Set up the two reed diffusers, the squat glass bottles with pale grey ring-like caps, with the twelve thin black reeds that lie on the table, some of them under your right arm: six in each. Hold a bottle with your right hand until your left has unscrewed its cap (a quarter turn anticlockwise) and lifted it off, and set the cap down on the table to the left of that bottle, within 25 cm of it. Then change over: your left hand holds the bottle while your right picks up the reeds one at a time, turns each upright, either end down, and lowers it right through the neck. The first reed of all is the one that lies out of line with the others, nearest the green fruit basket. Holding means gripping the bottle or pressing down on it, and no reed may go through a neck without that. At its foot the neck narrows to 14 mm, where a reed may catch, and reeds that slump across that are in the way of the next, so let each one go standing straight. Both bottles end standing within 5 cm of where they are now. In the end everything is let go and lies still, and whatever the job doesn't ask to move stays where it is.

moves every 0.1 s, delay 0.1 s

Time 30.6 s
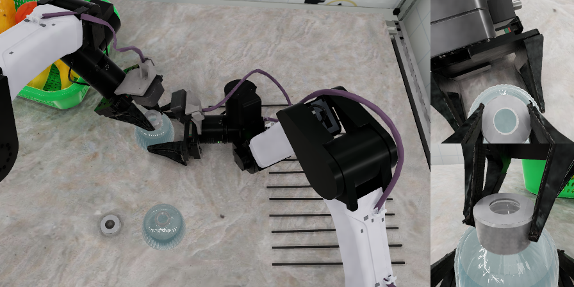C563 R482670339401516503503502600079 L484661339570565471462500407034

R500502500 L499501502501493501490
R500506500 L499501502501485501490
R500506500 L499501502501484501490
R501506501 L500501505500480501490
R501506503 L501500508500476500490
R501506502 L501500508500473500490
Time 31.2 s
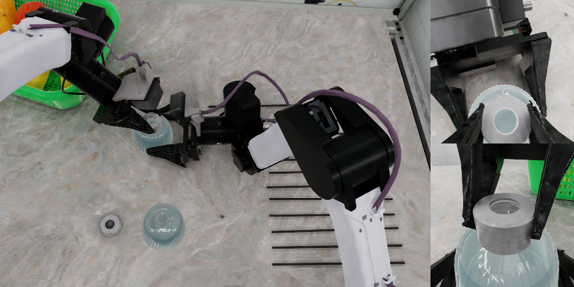C563 R481670338401515500500501600079 L483661338574566486480501402034

R501506503 L501500509500471500490
R502506504 L503500511500470501490
R503506505 L503500512500469501490
R503506505 L503500512500468501490
R503506505 L503500512501468500490
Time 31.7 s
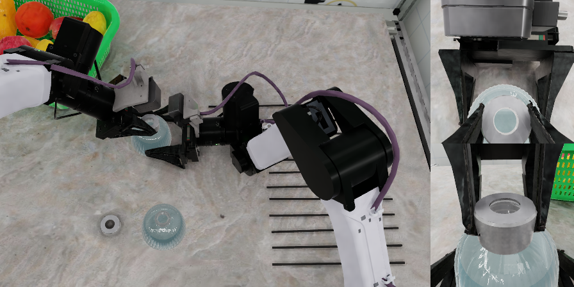C563 R480670337401515499499501600079 L483661337574566511514501401034

R503506505 L503500512501468500490
R503506505 L503499512501468500490
R503506505 L502499512501468500490
R503506505 L502500511501468500490
R503506505 L501500511501468499490
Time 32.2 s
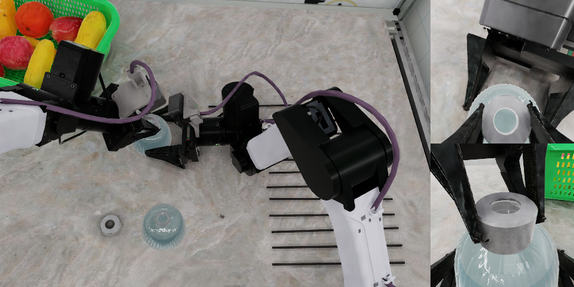C563 R480670337401515499499501600079 L483661336565568534545501411034

R503506505 L501500510502467499490
R502506504 L501500510502467499490
R502505503 L500500509501467499490
R501505503 L499500508501467498490
R501506502 L498500507501467498490
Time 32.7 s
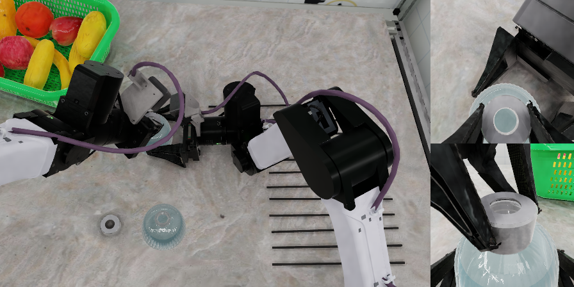C563 R481670338401514501501501600079 L484661337546568557576503435033

R500506501 L497500506502467498490
R500505500 L497500505502467498490
R500505500 L497501505502475498490
R500506500 L497502505501484499490
R500506500 L498503505501491499490
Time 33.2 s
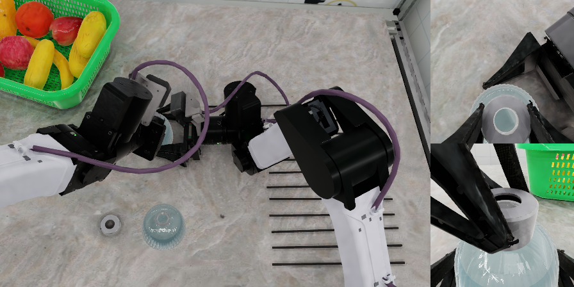C563 R481670338401514501501500600079 L485660337527567569592503461033

R500506500 L498503505501494500490
R500506500 L498503504501495501490
R500506500 L499503504501496502490
R500506500 L499503504501496502490
R500505500 L499503505501497502490
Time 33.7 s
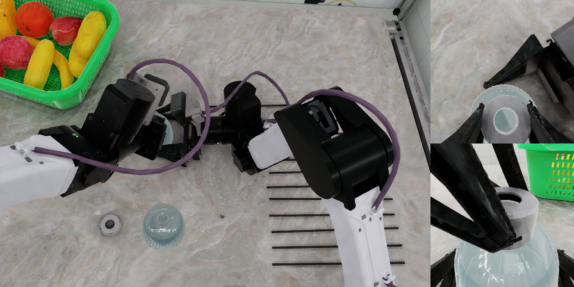C563 R481670338401514501501500600079 L485660337526567569593502463033

R500505500 L499503504501497502490
R500505500 L499503504501497502490
R500505500 L499503504501497502490
R500505500 L499503505501497502490
R500505500 L499503504501497502490
R500505500 L499503504501497502490
R500505500 L499503504501497502490
R500505500 L499492505503498500490
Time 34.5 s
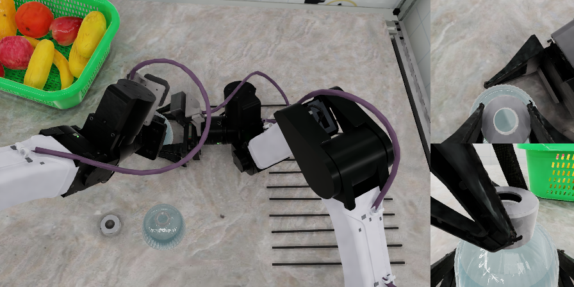C563 R481670338401514501501500600079 L485660337526567570593502464033

R500505500 L500481506506498498490
R500505500 L500474506507498496490
R500505500 L501466506509498495490
R500506501 L501461506510498494490
R500505500 L501461506510498494490
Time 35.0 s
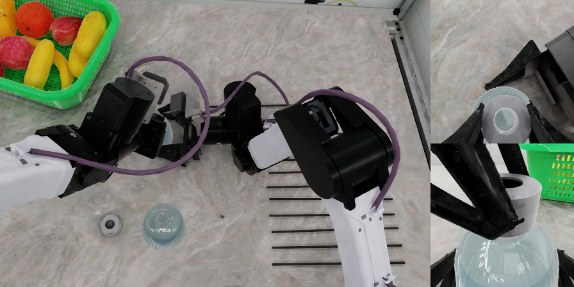C563 R481670338401514501501499600079 L485656337527565571593501464033

R500506500497501499490 L501461507510498494490
R500506497496499499490 L501459509512498493490
R500506496496499499490 L492469507510505495490
R500506495496499499490 L484479504508512496490
R501506494496498499490 L477491499506519499490
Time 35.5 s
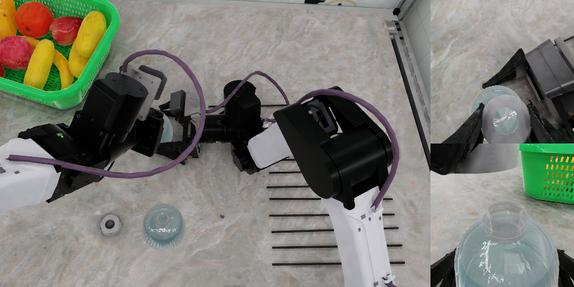C563 R481670340401514503503497600079 L485651335531563571592499461033

R500506494495498499490 L472495501507522500490
R500506494495498499490 L476495499507526500490
R500506494496498499490 L480494497508528500490
R501506494496498499490 L481494496508529501490
R501506494495498499490 L481497493508530501490
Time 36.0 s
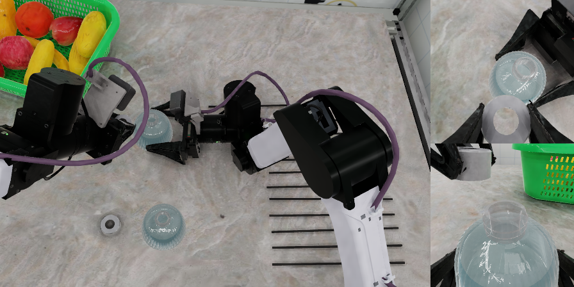C563 R481670340401514503503497600079 L471656331546567558580496441033

R501506494495498499490 L482501493508530502490
R500506494496498499490 L483505493507531502490
R500506494496498499490 L486517493507527502490
R500506494495498499490 L488525496506521501490
R500506494496498499490 L491521501508515500490
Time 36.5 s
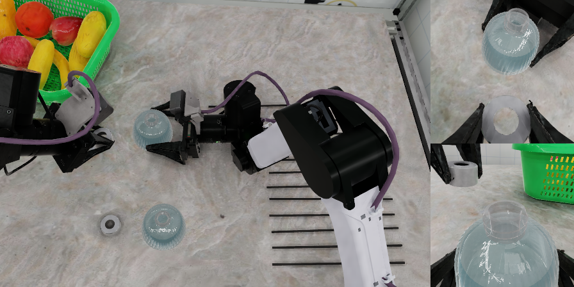C563 R481670340401514503503497600079 L462661327560569540559496419033

R501506494495498499490 L494520503508510500490
R501506494495498499490 L497517507509507499490
R500506494496498499490 L498515512510504499490
R500506494495498499490 L498512514510503498490
R501506494495498499490 L497508516511501498490
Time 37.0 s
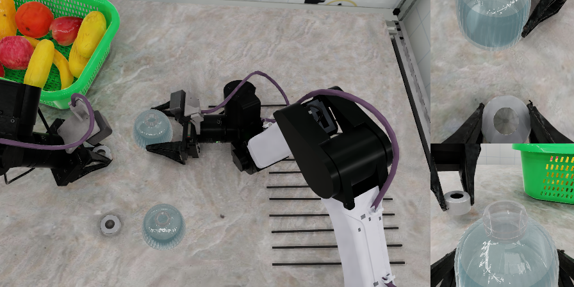C563 R481670340401514503503497600079 L461671323563571532550494414033

R501506494496498499490 L497505517511501498490
R500506494496498499490 L497504516510501499490
R500506494495498499490 L497504516510501499490
R501506494495498499490 L497505515509501499490
R500506494495498499490 L497505514509500499490
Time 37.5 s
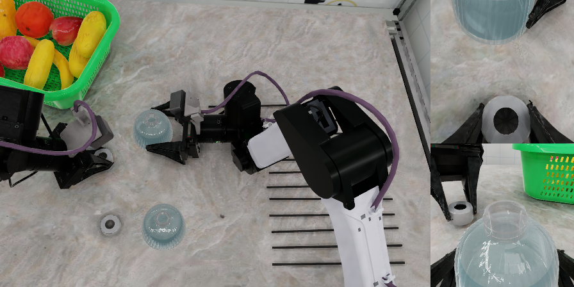C563 R481670340401514503503497600079 L461675324564570532550495413033

R501506494496498499490 L497502513509500499490
R501506494495498499490 L496500513509500499490
R500506494495498499490 L496500513508500499490
R500506494496498499490 L496500513508500500490
R501506494496498499490 L497500513508500500490
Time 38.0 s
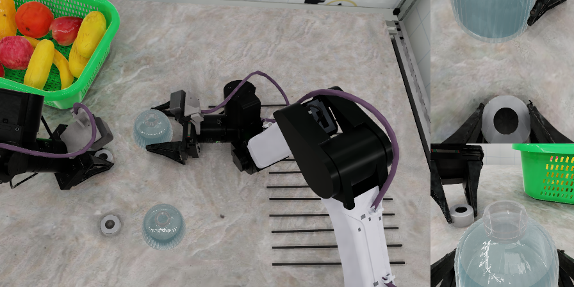C563 R481670340401514503503497600079 L461675324564569533550495413033

R501506494495498499490 L496500513508500500490
R501506494495498499490 L496500513508500500490
R500506494495498499490 L496500513508500500490
R500506494495498499490 L497500513508500500490
R501506494496498499490 L496500513508500500490
R501506494495498499490 L496500513508500500490
R501506494495498499490 L497500513507500500490
R501506494495498499490 L496500512507499500490
R501506494495498499490 L496500512507499501490
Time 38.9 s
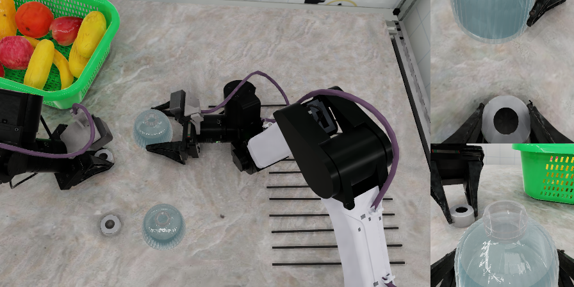C563 R481670340401514503503497600079 L461675324565568533549495413033

R501506494495498499490 L496500512507499501490
R500506494496498499514 L496500512507499501526
R500506494496498499513 L496500512507499501526
R500506494496498499512 L496500512507499501521
R500503492497497499500 L496500511506499501500
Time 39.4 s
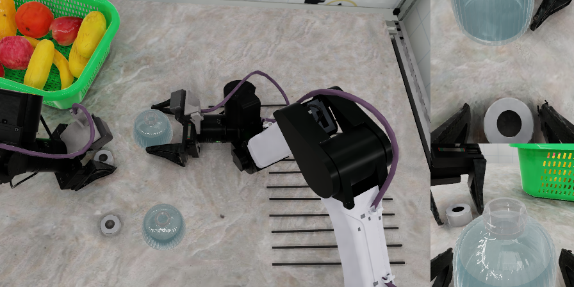C563 R481671340401515504504499600090 L461675324566568534549496413057

R500503492497497500500 L496500511506499501500
R500503491498497500500 L496500509505499501500
R512483491498497500500 L494480507505499501500
R524462490498497500500 L493461505505498500500
R534455491495501500500 L498453506509497494500
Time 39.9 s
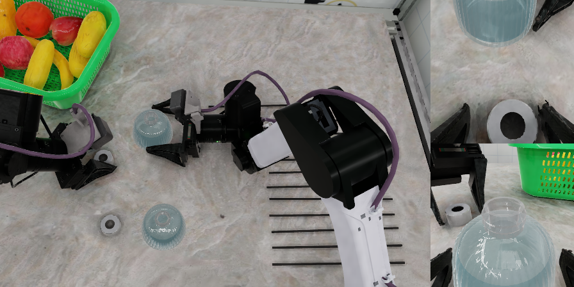C563 R483671340402517506506500600091 L461674324565568534549496413058

R536448494493503502500 L504450511513496487500
R527451496492507505500 L511458511514495482500
R519459495490510506500 L515464509513494479500
R517467496487513506500 L518460511515494478500
R517467501488515506500 L520451516519495477500
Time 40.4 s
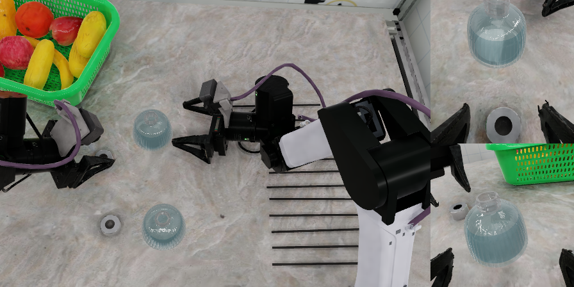C563 R497667341405524518523519595091 L462666324571555545555496417058

R519462507490517507500 L521449518521495477500
R520459509492518508500 L522450516521496478500
R519459508492519508500 L529463520518497482500
R519461508492519508500 L535478525514498486500
R511461506497513508500 L528484522511498491500
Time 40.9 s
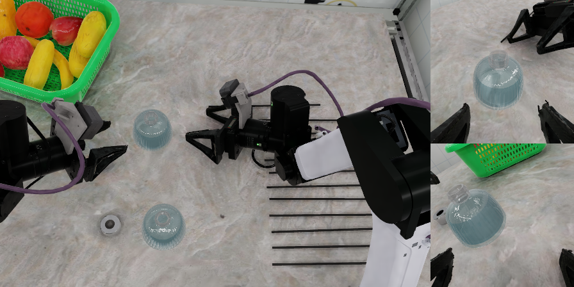C563 R506667344413532537548538579091 L472660327578534552557496418058

R512463506496513508460 L515478522511496493500
R515466506493514507460 L505469523513495494500
R519467505490517507460 L502471520512495495500
R520466506490518507460 L502477517510496496500
R520468506489519507469 L501480515509496497500
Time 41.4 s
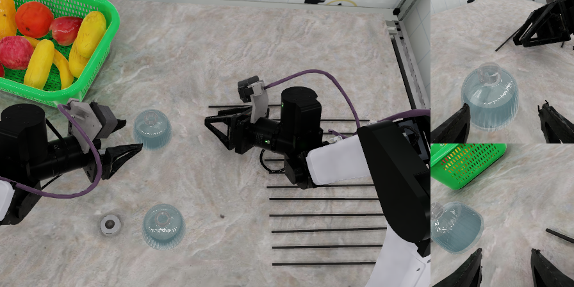C563 R513666348422538549562547562032 L475660329579530554557496418058

R520471505488519507488 L501481515508496497500
R521473505488520507500 L501482514508497498500
R521474505488520507500 L501482514508497498500
R521474505488520507500 L501482514508497498500
R521474506488521507500 L501482514508497498500
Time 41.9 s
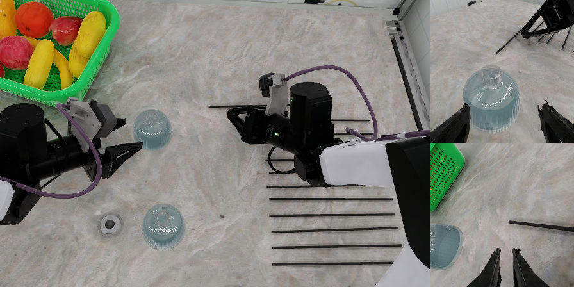C563 R524667351439553560577557528011 L475660329579529554557496418058

R520471508489521507500 L501482514508497498500
R519467512490521507500 L501482514508497498500
R518463514491521507500 L501484512507497498500
R519463514491522507500 L501489508505498498500
R519465512491522507500 L500494504503498499500
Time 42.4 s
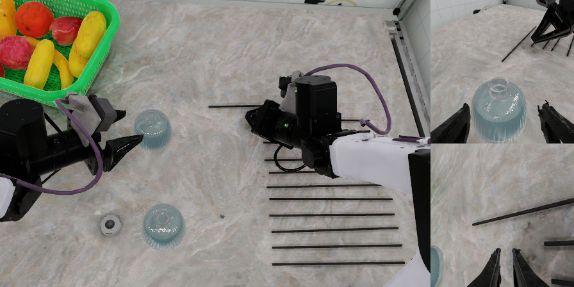C563 R533669352456567560581558495011 L475657332578526557559500419058

R519467512491522507500 L500496502
R519468511491522507500 L501498501
R519468511491522507500 L501499501
R519470511490523507500
R519474510489523507500
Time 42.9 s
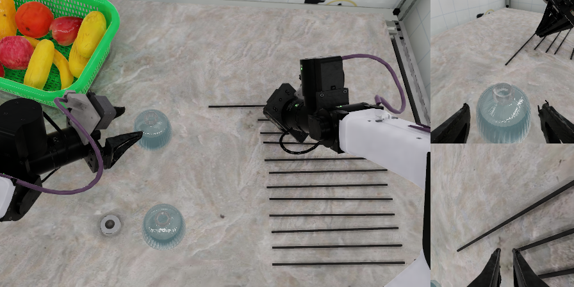C563 R544666356475580555575552459011 L475656333578524558560501420058

R519479509488523506500
R519486506486523506500
R519489504485523506500
R519488503485523506500
R519487503486523506500
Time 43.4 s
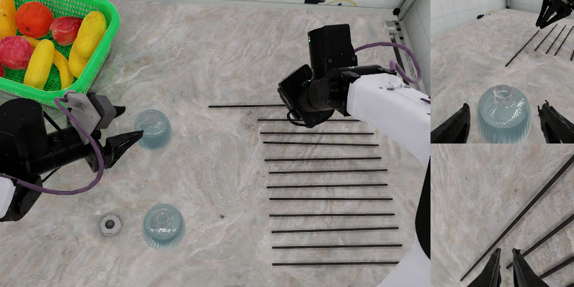C563 R554665360489590543559540430011 L475655333578524559560501420058

R519486503486524505500
R519487502485524505500
R519488502485524505500
R519489500484524505500
R518489498484524504500
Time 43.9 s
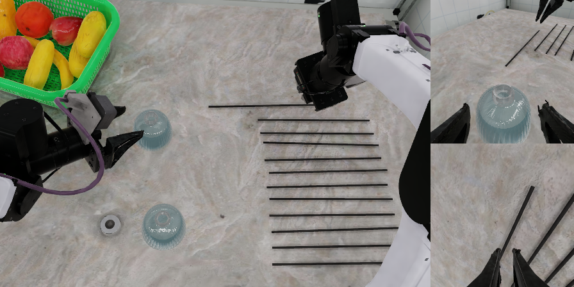C563 R563665363498596528540526412011 L475655333578524559560501420058

R515491497483524504500
R513493496483524504500
R508499496487519504500
R504503495491513503500
R500503496495509503500
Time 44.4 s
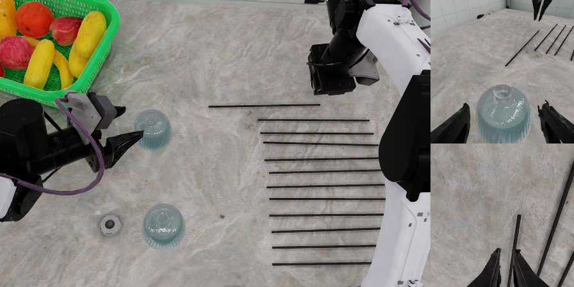C563 R571669366503600507515506401011 L475655333578524559560501420058

R498500502499506503500
R498496506501505503500
R498494507502505503500
R498494507503505503500
R498494506502504503500
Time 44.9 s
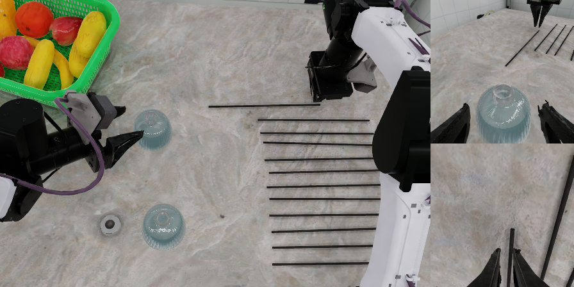C563 R572673366503600502512502401011 L475655333578524559560501420058

R498495507503504503500
R497494508503504503500
R497491506503504503500
R496488507504503503500
R496487506504503503500
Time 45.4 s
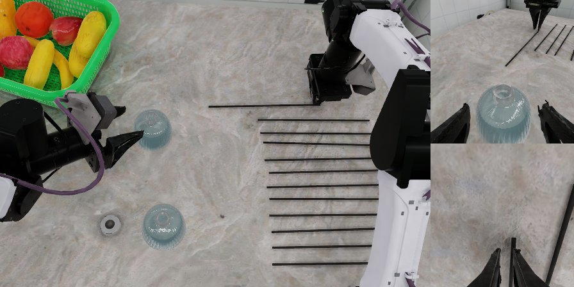C563 R572676366503600501511500401011 L475655333578524559560501420058

R496486506504503503500
R496486506504503503500
R496486506504503503500
R496487506504503503500
R495487505504503503500
R495488504503503503500
R495489504503502503500
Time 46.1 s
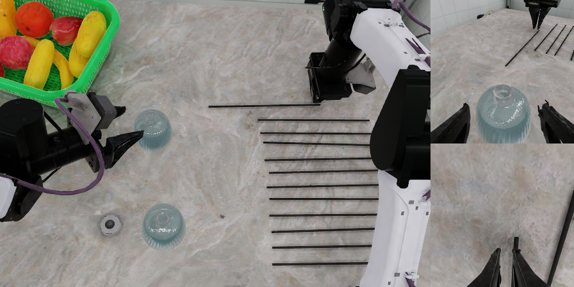C563 R572675367503600502511501401011 L475655333578524559560501420058

R496489504503502503500
R495489503503502503500
R495489503503502503500
R496489503503502503500
R496489503503502503500
R495489503503502503500
R495489503503502503500
R495489503503502503500
R495489503503502503500
R494494499501503503517 L506503504500502499500
R493499495499503503517 L511506508501502498500
R493503494498503503509 L516507513502503497500
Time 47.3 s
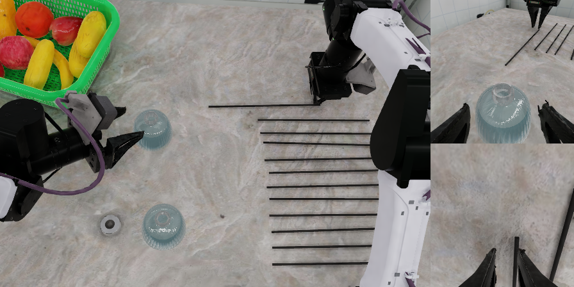C563 R572675367503600502509502400023 L476657333578524558560500420058

R494508493497502503500 L519502515503504496500
R494512492496501503500 L519498517505504495500
R494516491495500503500 L519497517505504495500
R493518491494500503500 L513496511504503496500
R493518491494500503500 L508493505503502497500
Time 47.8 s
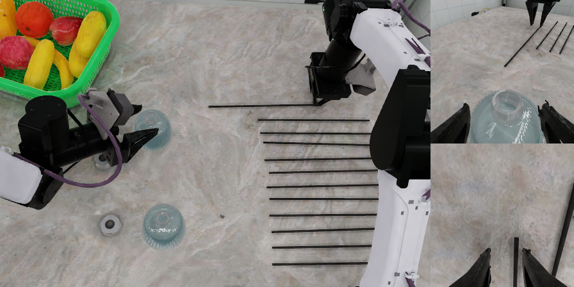C563 R572677366503600501507500400027 L482663339580522555557500418058

R494514492495500503495 L504491502503502497500
R494509493497500503495 L503492502502502498500
R494509494497500503493 L503493501502502498500
R494509494497500503493 L503494501
R494509494497500503493 L503494501
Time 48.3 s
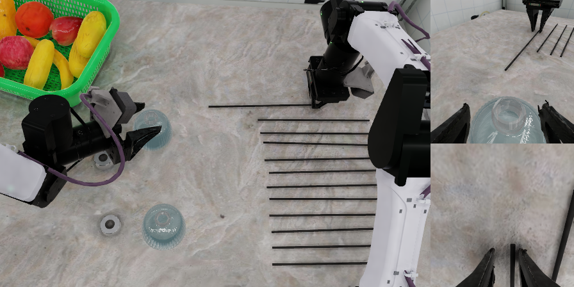C563 R572678366503600499507499400019 L483662340581521556557500418058

R494509494497500503493 L503495501
R494509494497500503494 L503495501
R494509494497500503495 L502496500
R494509494497500502495 L502497499
R495508494497500502495 L502497499
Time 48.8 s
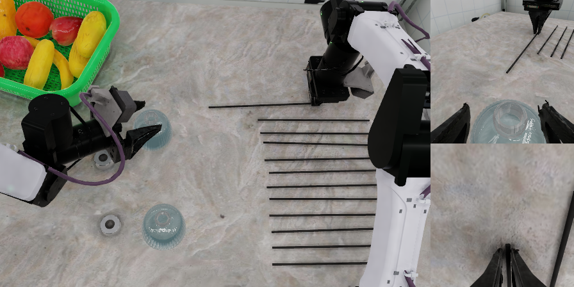C563 R572678366503600499507499400006 L483661340581520556557501418058

R495508494497500502495 L502497499
R496508494497500502500 L502497499
R495508494497500502500 L502497499
R495508494497500502500 L502497499
R496493494498500502506 L502497499
R497478494 L502498499
R497464494499501502500 L501498500
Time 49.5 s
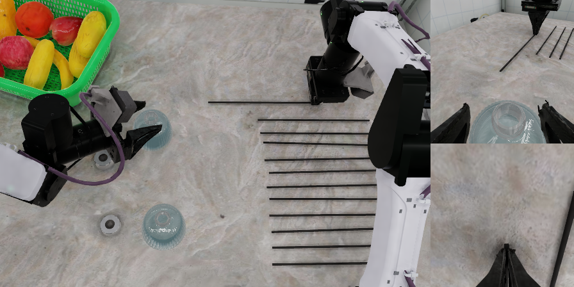C563 R572678365503600498507497400003 L483661340581519555556501417058

R498465497
R495459503505497498500
R492453507509493496500
R489444515515488492500
R487435521520485489500
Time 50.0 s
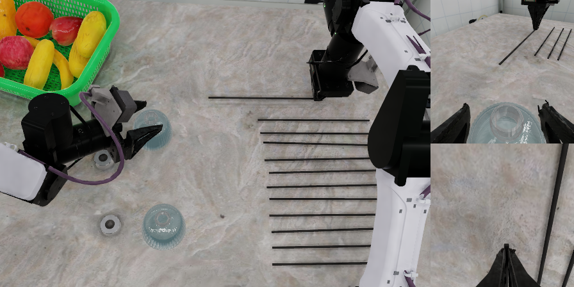C563 R571671366503600498509498400003 L483661340582519554555501417058

R484428523524482487500
R484426527527481486500
R484428527528481485500
R484432525528481485500
R490449518521486488500
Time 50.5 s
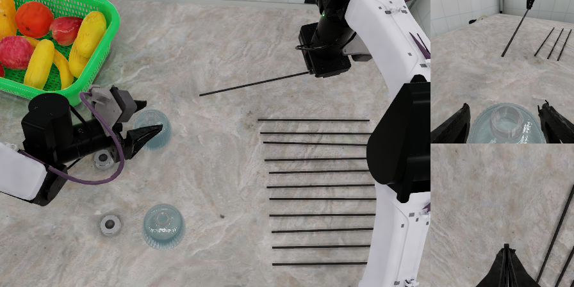C563 R564654371512597520528516405003 L483661340582519554555501417058

R488449516521487488500
R486445516523486487500
R488449513520488489500
R483441513523487489500
R481436514525486489500
